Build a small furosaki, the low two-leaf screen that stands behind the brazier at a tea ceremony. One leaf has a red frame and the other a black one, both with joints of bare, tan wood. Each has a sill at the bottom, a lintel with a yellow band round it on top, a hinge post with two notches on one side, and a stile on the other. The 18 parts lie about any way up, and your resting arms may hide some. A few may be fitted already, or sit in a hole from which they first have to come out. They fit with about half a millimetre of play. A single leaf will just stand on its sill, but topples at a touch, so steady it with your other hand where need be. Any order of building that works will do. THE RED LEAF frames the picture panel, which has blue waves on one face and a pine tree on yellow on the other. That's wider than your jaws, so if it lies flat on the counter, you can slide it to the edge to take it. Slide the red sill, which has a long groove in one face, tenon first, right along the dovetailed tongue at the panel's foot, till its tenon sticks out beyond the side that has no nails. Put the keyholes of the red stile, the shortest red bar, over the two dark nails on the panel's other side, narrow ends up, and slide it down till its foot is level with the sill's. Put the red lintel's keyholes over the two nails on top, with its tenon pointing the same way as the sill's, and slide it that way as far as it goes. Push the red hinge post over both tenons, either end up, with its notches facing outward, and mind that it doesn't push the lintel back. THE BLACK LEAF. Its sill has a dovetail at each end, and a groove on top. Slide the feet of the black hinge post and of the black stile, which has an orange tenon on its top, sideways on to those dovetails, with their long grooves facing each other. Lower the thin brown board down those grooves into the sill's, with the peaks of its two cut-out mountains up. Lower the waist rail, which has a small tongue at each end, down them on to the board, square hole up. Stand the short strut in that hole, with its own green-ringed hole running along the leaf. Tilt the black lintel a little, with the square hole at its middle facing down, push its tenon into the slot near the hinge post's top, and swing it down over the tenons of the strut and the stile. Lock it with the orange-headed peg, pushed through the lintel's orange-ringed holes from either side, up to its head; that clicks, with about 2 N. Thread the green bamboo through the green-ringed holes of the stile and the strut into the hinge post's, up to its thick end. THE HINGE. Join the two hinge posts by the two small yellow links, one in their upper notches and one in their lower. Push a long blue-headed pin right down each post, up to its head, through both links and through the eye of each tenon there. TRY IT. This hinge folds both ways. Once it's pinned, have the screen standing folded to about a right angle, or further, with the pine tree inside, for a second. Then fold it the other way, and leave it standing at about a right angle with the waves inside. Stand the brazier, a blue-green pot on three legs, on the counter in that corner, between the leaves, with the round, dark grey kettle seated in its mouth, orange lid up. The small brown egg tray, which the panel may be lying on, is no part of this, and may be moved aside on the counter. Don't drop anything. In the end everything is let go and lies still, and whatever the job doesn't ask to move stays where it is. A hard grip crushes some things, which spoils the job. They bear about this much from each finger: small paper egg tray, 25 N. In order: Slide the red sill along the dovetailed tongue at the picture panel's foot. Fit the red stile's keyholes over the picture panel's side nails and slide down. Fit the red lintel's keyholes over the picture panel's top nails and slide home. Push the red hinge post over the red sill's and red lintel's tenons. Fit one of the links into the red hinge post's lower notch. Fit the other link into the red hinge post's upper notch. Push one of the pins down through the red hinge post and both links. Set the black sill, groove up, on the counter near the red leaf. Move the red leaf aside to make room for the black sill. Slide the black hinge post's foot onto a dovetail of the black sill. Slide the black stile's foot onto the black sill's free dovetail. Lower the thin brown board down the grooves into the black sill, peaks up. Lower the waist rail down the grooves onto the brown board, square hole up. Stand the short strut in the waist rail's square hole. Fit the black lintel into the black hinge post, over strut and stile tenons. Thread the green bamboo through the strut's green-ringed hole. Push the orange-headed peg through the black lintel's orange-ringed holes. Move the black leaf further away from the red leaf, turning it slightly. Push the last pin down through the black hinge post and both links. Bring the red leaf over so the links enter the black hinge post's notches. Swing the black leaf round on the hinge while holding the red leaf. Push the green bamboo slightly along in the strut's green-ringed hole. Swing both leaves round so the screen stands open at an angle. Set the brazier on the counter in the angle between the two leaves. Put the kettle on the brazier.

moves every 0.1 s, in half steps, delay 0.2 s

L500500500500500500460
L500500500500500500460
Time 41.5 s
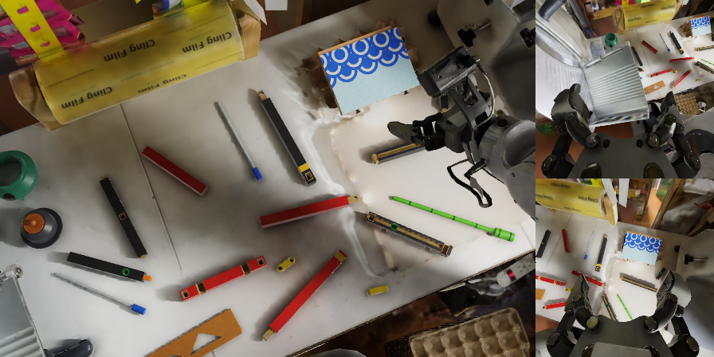C572 R560703349453557567581499558121e634719269 L420670237493559581599497511121e424684128

L500500500500500500460
L500500500500500500460
L500500500500500500463
L500500500500500500478
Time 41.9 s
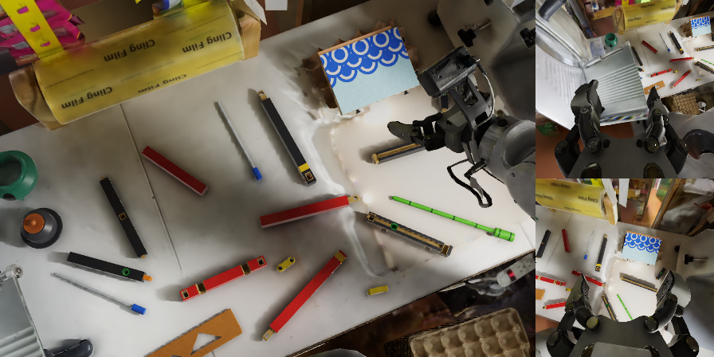C572 R560703349453557567581499558121e634719269 L420670237493559581599497511070e424684128

L500500500500500500492
hold
hold
hold
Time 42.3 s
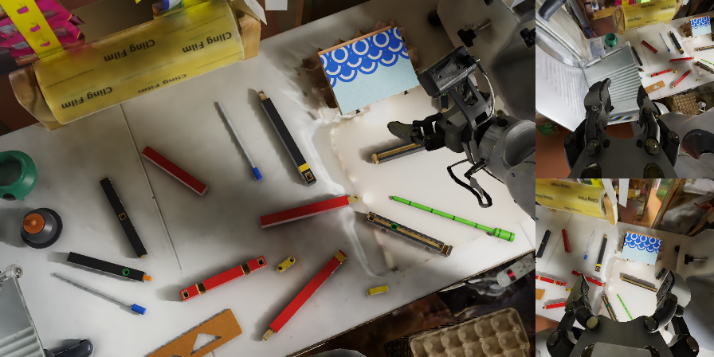C572 R560703349453557567581499558121e634719269 L420670237493559581599497511041e424684128

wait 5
L500500502e500498500
L499500506500500502500e502490498
L499502512499500506500e507478497
L498504518496500509500e511464496
L501506525493502513500e513452499
L503510531491504514500e514442503
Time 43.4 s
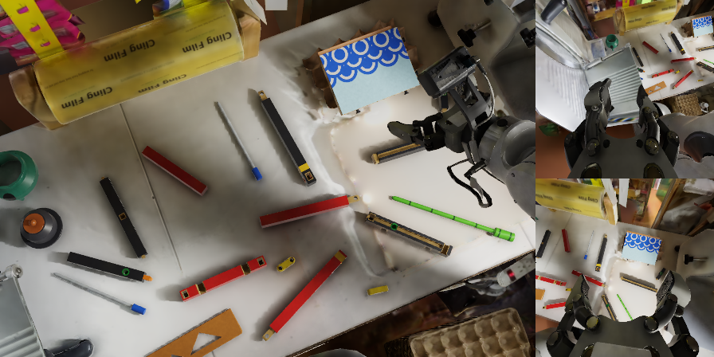C572 R560703349453557567581499558121e634719269 L419670239491559581599500511041e425681127

L508514539490508516500e513436507
L513520544488510516500e513430515
L522528550486514515500e511422523
L533536556484518517500e509418533
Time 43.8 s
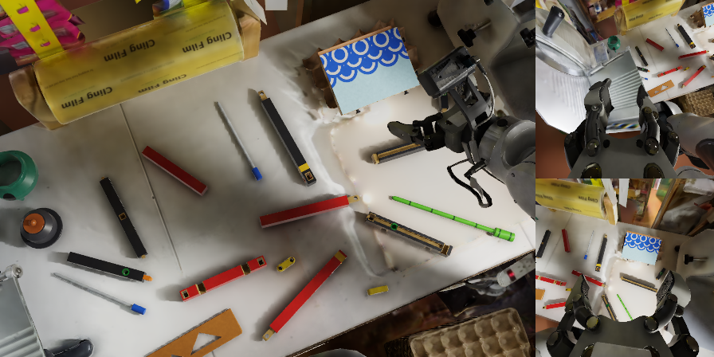C572 R560703349453557567581499558121e634719269 L421671246489561578599511506041e428669129

L542544558484522515500e507418543
L553552559483526513500e505420552
L559562556481528510500e501424562
L568568552480530506500e497430569
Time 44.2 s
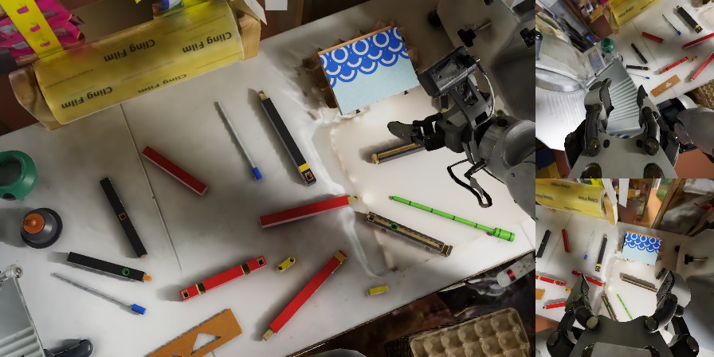C572 R560703349453557567581499558121e634719269 L427676256491566575598520493041e429656134

L576574543481530502500e494438572
L582574536482532498500e492448574
L582574526482532496500e492456574
L578568519485528495500e491466570
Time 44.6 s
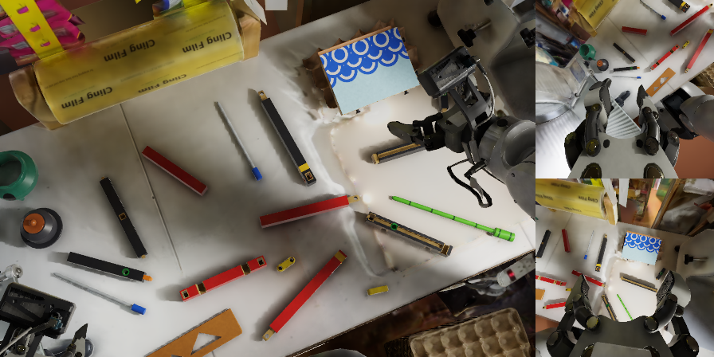C572 R560703349453557567581499558121e634719269 L443690268505575566592522467041e429641149

L570560509487524495500e491476561
L561548503487520493500e492482554
L547536502491516494500e495488542
L526522502495508497500e496494526
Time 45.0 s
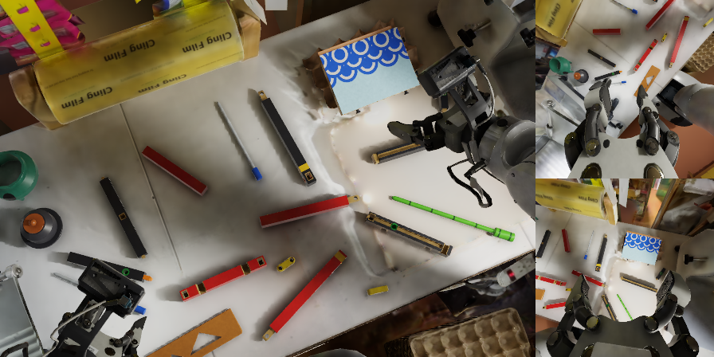C572 R560703349453557567581499558121e634719269 L458702272520580556585515449041e427634161

L508510500e498498510
L502504498
hold
hold
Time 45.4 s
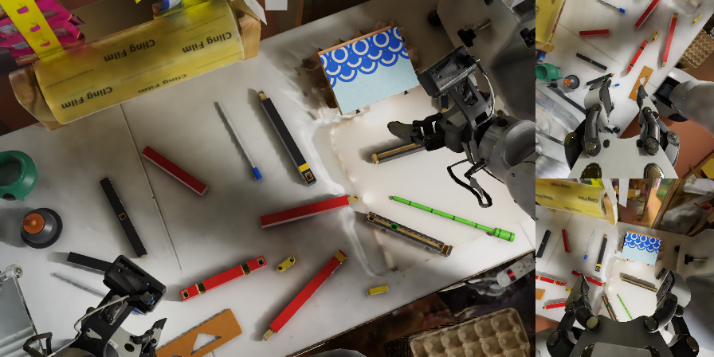C572 R560703349453557567581499558121e634719269 L462705272525581553582511444041e426633166

hold
L498502502e501498504
L491502512497502505500e504492517
L482500527495502511500e510482537
L474500543495504515500e515476554
L471506555492506519500e517474573
L475512566489508522500e521476593
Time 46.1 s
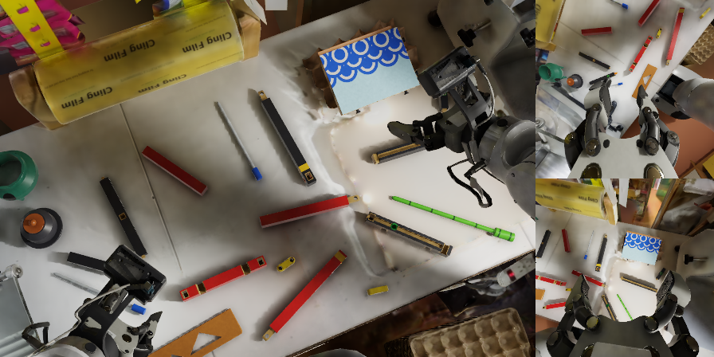C572 R560703349453557567581499558121e634719269 L460705275521584551581514443041e428631171

L487518577487514524500e523482610
L501528586487518524500e526492624
L521540593487522522500e530506636
L543556593486526519500e532522644
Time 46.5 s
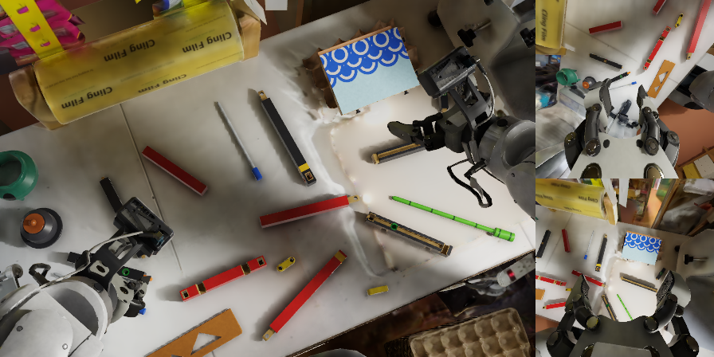C572 R560703349453557567581499558121e634719269 L456708289511590543573522435040e432627190

L566568592484528515500e535542647
L587582587484530509500e538560645
L608590577485532505500e541576638
L622598562484532499500e544590624
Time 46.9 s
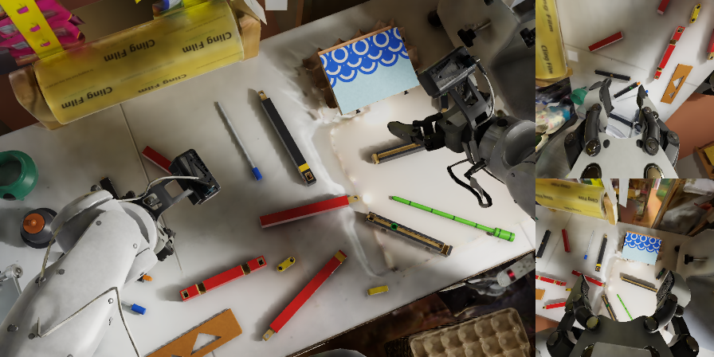C572 R560703349453557567581499558121e634719269 L465719308505595532556524421040e439632218

L633598546485530493500e548598609
L634596532486526491500e549602593
L633590517486522489500e549602576
L621580506487518487500e547596557
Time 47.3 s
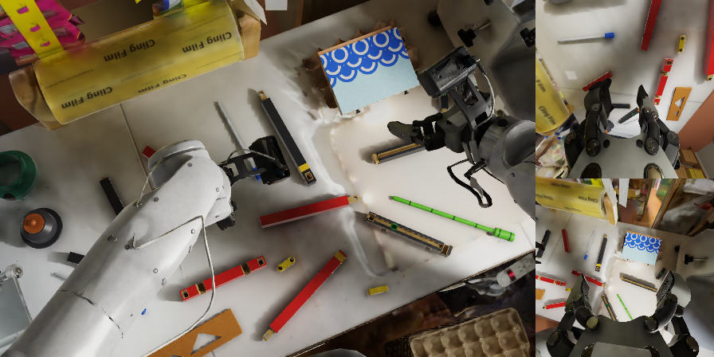C572 R560703349453557567581499558121e634719269 L486735319510597522539516409040e447647240

L605566497489514485500e542582542
L585552494490510488500e535566528
L563538493492506490500e527550518
L538522496495504493500e516532510
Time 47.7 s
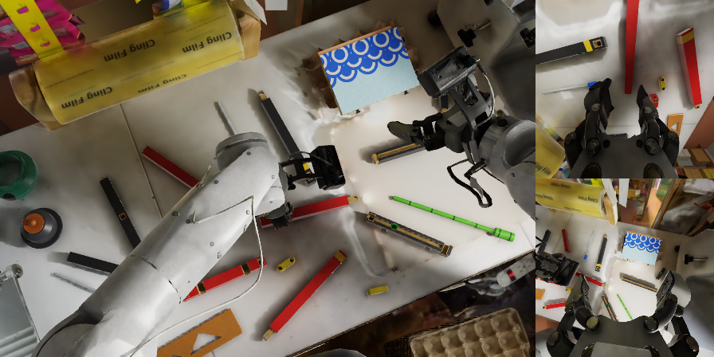C572 R560703349453557567581499558121e634719269 L512752321522597510526504404040e456666253

L515508499e505512503
hold
hold
hold
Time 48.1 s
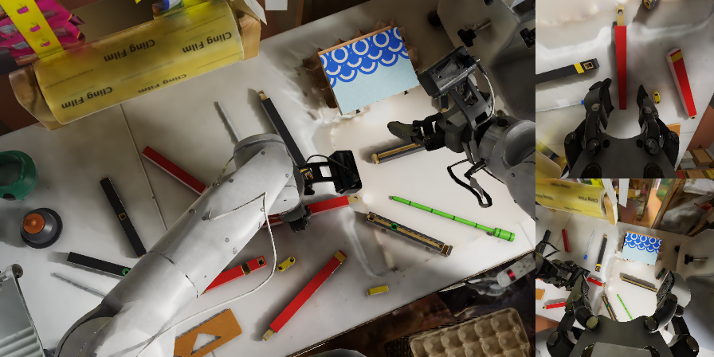C572 R560703349453557567581499558121e634719269 L519756320526596506524500403040e460672255

hold
L502508500
L502516502
L503520503502498500500
L502518502
L502516500
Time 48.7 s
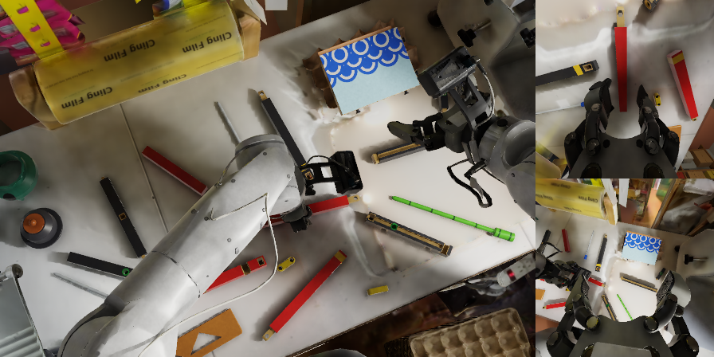C572 R560703349453557567581499558121e634719269 L519758321526596507524500403040e460673255

L504514501
L502512502
L502512502
L500512502
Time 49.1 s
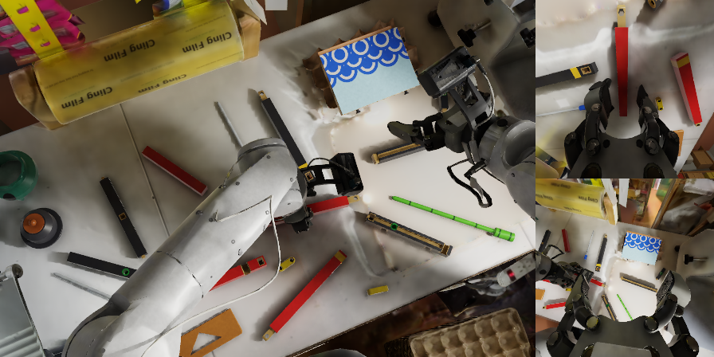C572 R560703349453557567581499558121e634719269 L520760321526596507525501403040e461675256

L502510502
L502510502
L502510502
L500510502
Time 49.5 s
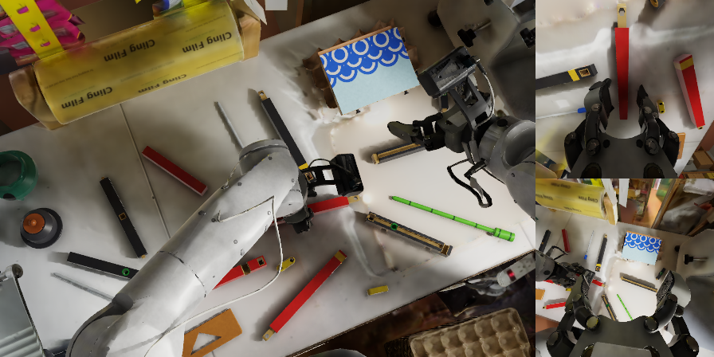C572 R560703349453557567581499558121e634719269 L520762321526596507525501403040e462676256

L500510502
L502510500
L502510500
L502510502
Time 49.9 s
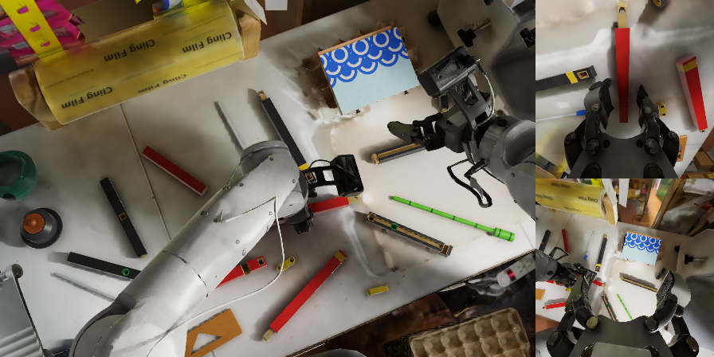C572 R560703349453557567581499558121e634719269 L520764321526596507525501403040e462677256

L500510502
L500506502500500502467
L500502502500500502467
L500500500500500500479
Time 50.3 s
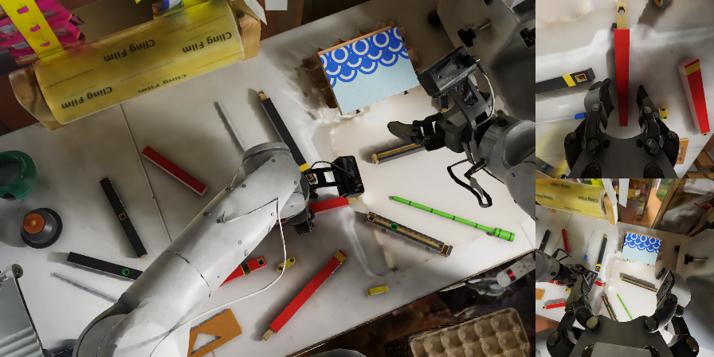C572 R560703349453557567581499558121e634719269 L521766321525596507525501403034e463678256

L498502500500500500489
L498502500500500500489
L498502500500500500489
hold
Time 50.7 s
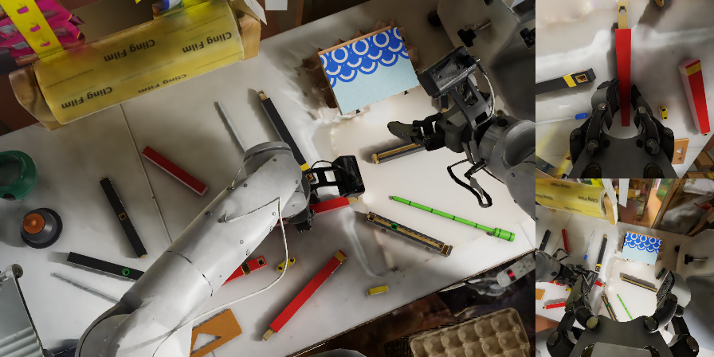C572 R560703349453557567581499558121e634719269 L521766322525597507525501403018e464679256

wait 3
L498490500
L498478500
L500468502
L503462505
L503464503
L502474502
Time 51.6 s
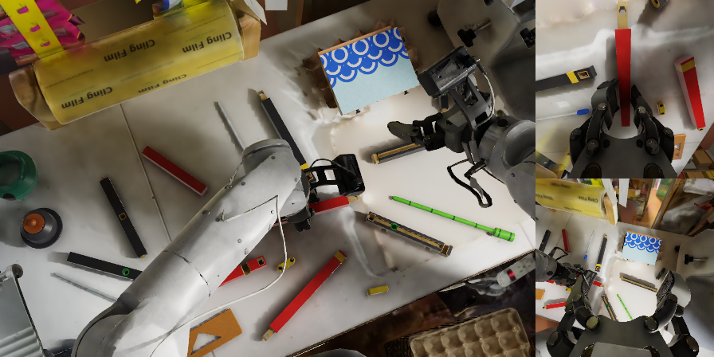C572 R560703349453557567581499558121e634719269 L521762321525597507525500403018e463677256

L502486502
L502494502
L502496500
L502496500
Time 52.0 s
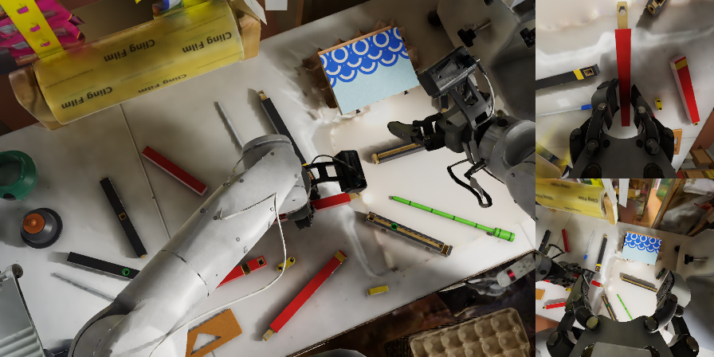C572 R560703349453557567581499558121e634719269 L521759321525597507524501403018e463675256

L502494502
L502494502
L500498502
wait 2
L495496505502500500490e494494499
L483484513510504500490e481482494
L466466523522508503490e462462487
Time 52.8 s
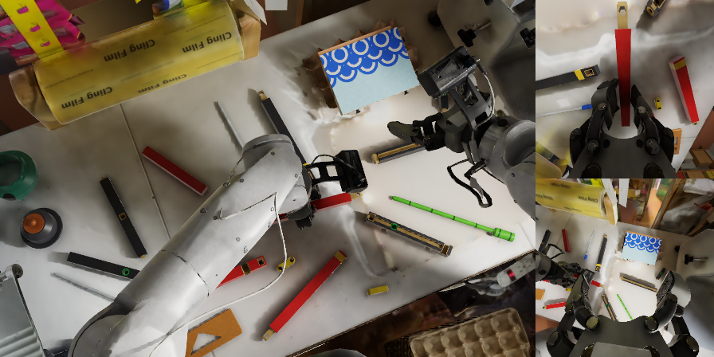C572 R560703349453557567581499558121e634719269 L521758322525597507524501403018e462674255

L454450525530512503490e447446478
L454434521535518499490e439434468
L457422509537524500490e436428457
L466414495537530500490e435428449
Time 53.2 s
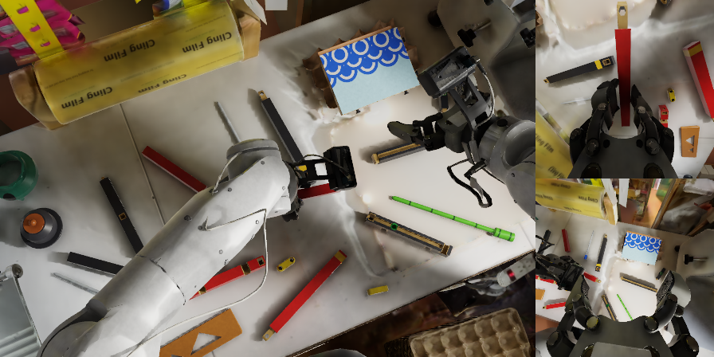C572 R560703349453557567581499558121e634719269 L515751326526594522518518403018e455666252

L480414479535534498490e439432444
L489420465531534497490e445440441
L497434456527530498490e453450443
L503450460519524498490e465464453
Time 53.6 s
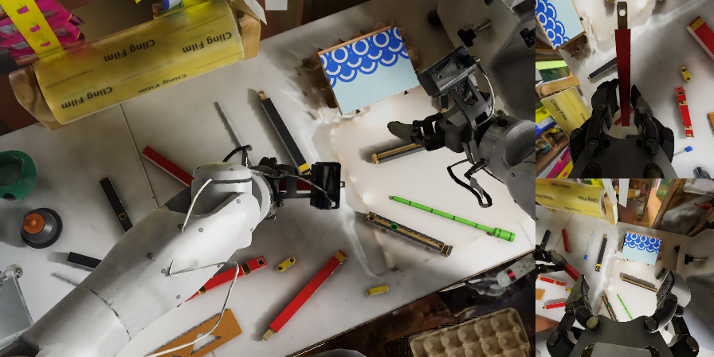C572 R560703349453557567581499558121e634719269 L509736326533586538500540409018e443654244

L503472470511516498490e480480471
L499490487504506499490e490492488
L497500495
hold
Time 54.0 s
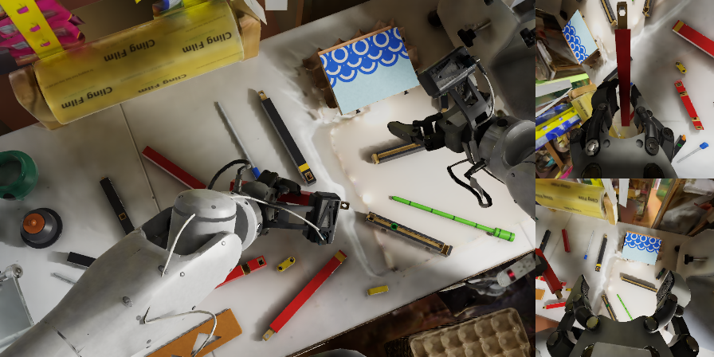C572 R560703349453557567581499558121e634719269 L510725319542579544485554417018e436647235

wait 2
L499498506502500500490e500500500
L493482523511500496490e495498495
L485460548524500491490e488496489
L472440563534500487490e479496483
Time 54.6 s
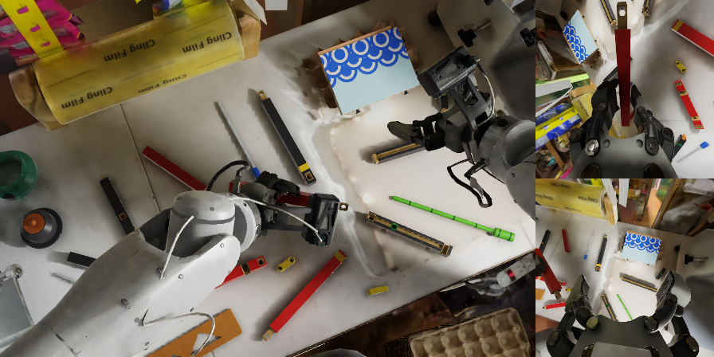C572 R560703349453557567581499558121e634719269 L509724319543578545485555418018e435646234

L466420570542502485490e474496478
L458402569551508484490e471496473
L457390554556514486490e468496468
L453384535559520491490e467498466
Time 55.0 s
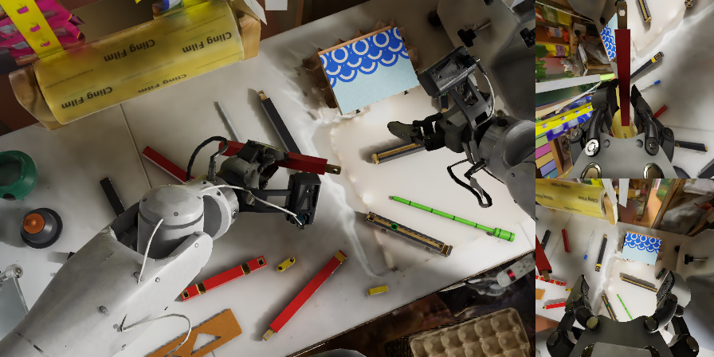C572 R560703349453557567581499558121e634719269 L505710332552558563490577437018e431646230

L457388509560528497490e465498464
L458398485559534501490e467500464
L460418460556538508490e467502462
L462444440552538514490e469502463
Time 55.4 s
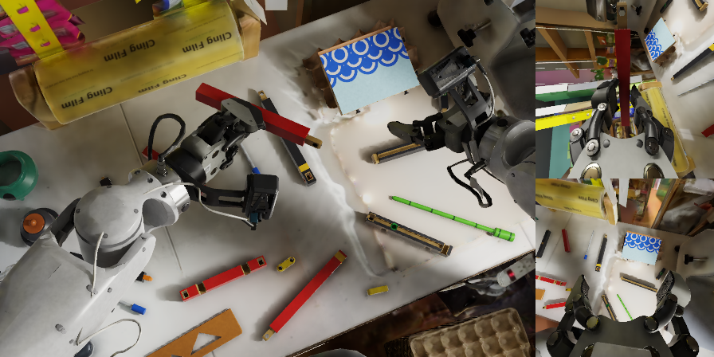C572 R560703349453557567581499558121e634719269 L498686337568524570487597479018e424645224

L465466427547540519490e471504465
L468490421538538521490e474504468
L469504428530534521490e480504471
L471514438524528520490e483504476
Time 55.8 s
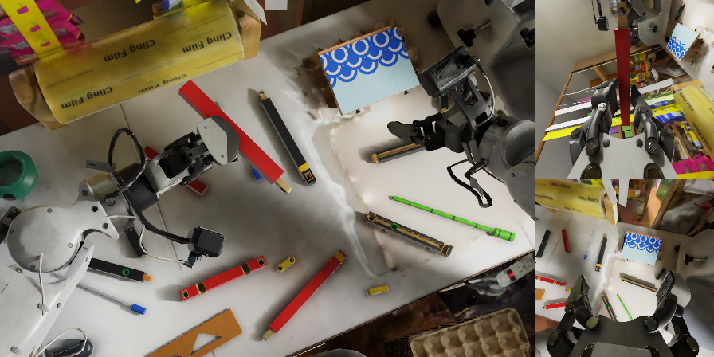C572 R560703349453557567581499558121e634719269 L492675323585509552477595521018e418646217

L473514453517520514490e488504481
L483510474508510508490e492502488
L492502492503502503490e497500495
hold
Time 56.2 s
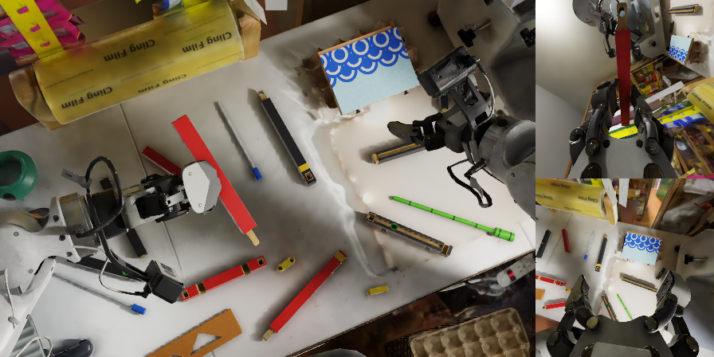C572 R560703349453557567581499558121e634719269 L487678311592513536472587540018e415647213

hold
hold
hold
R500500500500500500460
R500500500500500500460
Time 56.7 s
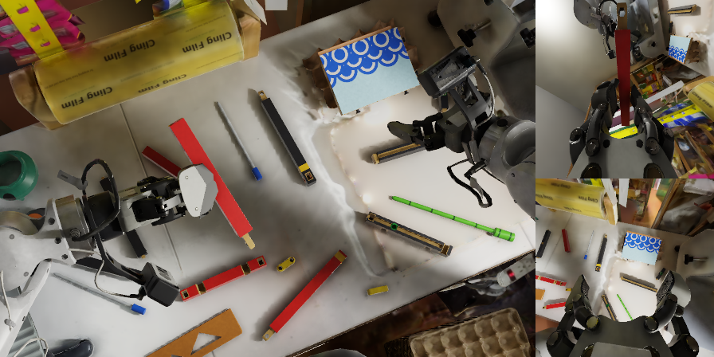C572 R560703349453557567581499558121e634719269 L486678310592514536471587541018e415647212

R500500500500500500460
R500500500500500500460
R500500500500500500464
R500500500500500500478
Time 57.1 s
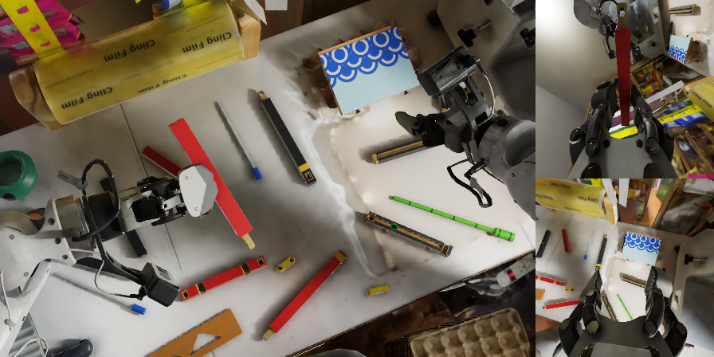C572 R560703349453557567581499558071e634719269 L486678310592514536471587541018e415647212

R500500500500500500492
hold
hold
hold
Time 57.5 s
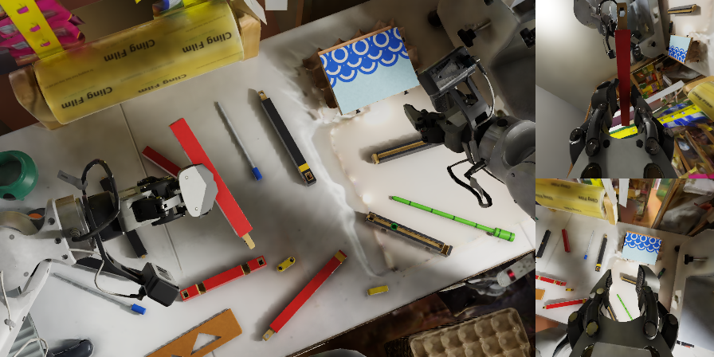C572 R560703349453557567581499558042e634719269 L486678310592513536471587541018e415647212

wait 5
R496500501499500504500e502500498
R485502503497504516500e506500491
R476508505494510527500e512500482
R477514509493516533500e516500475
R484522515490522537500e519498471
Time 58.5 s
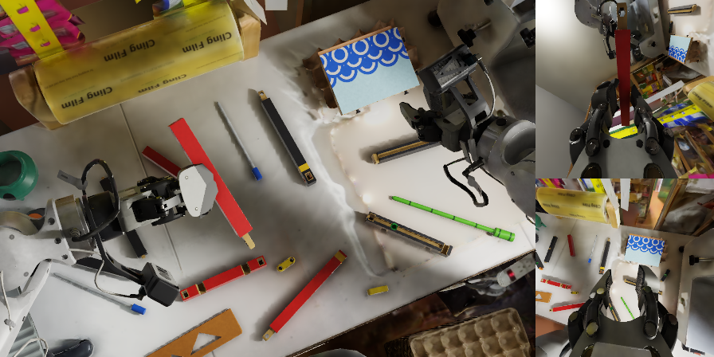C572 R558703350449554567582507556042e635719268 L486678310592513536471587541018e415647212

R500530520488528534500e519494469
R514538521488532528500e519492471
R522540519489530520500e516490475
R526538514491526512500e513490480
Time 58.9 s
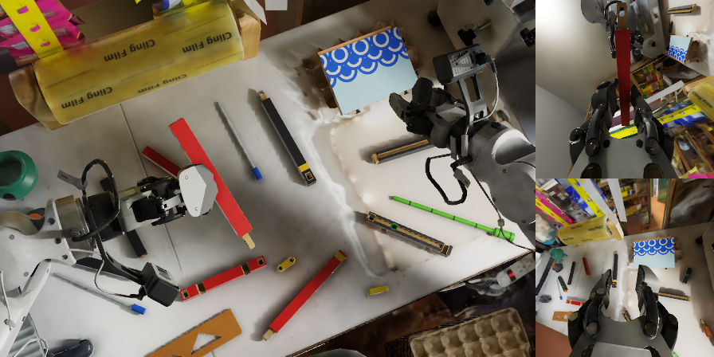C572 R556706354449544573586533540042e638719263 L486678310592513536471587541018e415647212

R519528508492516507500e508494490
R506512501498506502500e503498497
hold
hold
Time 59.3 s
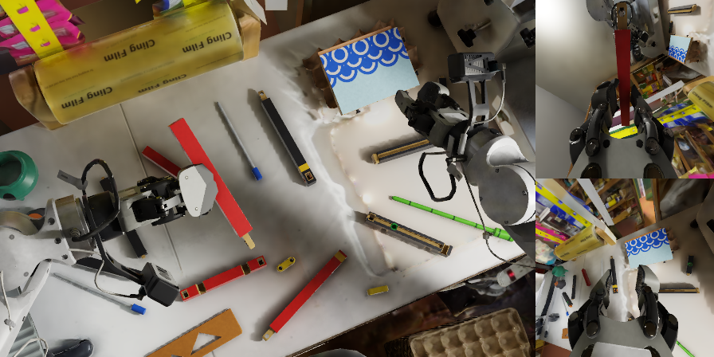C572 R559712356456544578587543524042e640717260 L486678310592513536471587541018e415647212

hold
hold
R498500502500498502500e500500500
R487502501501496504500e500500502
R475504503500494508500e497500505
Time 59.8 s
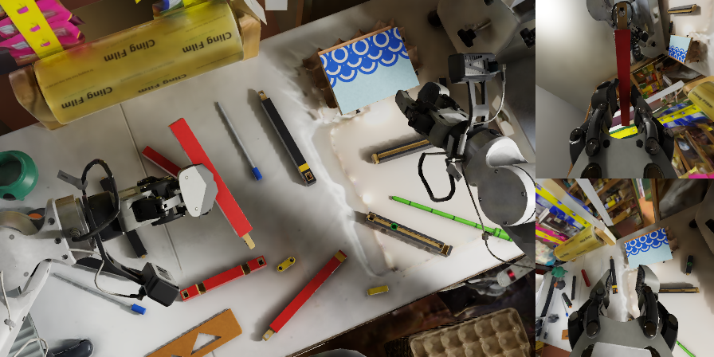C572 R559712356456544578587543524042e640717260 L486678310592513536471587541018e415647212

R459508501499492512500e496500509
R450504503500490516500e494500511
R444504502502490521500e494502511
R442502504500490527500e493502513
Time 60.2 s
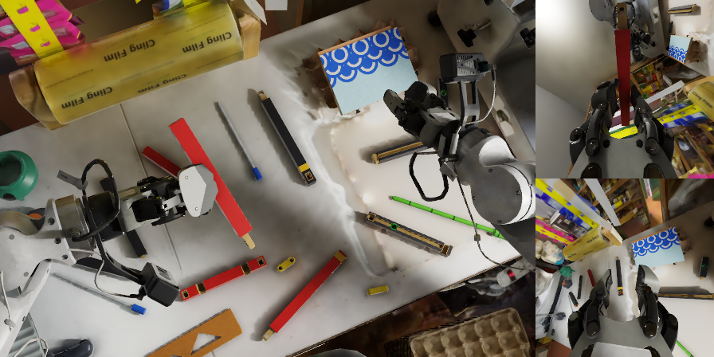C572 R553713357450540577583549528042e640717261 L486678310592513536471587541018e415647212

R438504503497492530500e493500515
R443506506497496534500e492500517
R449508507494500536500e492498517
R460512514490504537500e490498518
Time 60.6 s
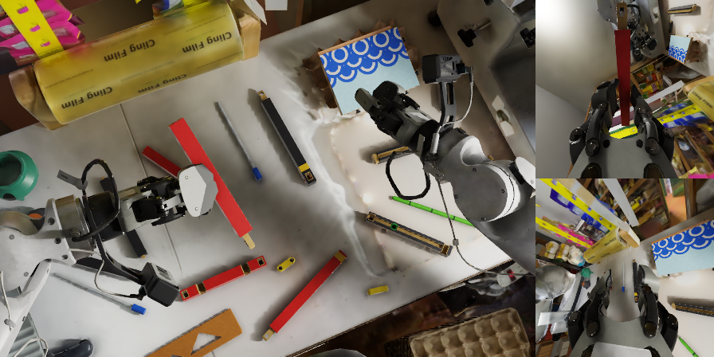C572 R541713357439528574569565533042e638718263 L486678310592513536471587541018e415647212

R469516520487510538500e490496518
R484524525486516538500e490496518
R500536529482520535500e492496517
R515548534479526532500e492494517
